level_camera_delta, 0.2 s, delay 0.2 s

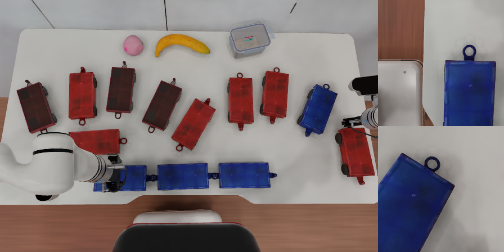R 535 802 227, 25 95 19, 96 -26 6, 34. L -159 742 59, 11 99 0, -4 0 100, 35. Camera 858, 3 97 26, 100 -3 0

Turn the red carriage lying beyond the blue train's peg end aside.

R502520501500500500466 L622496502500503497501
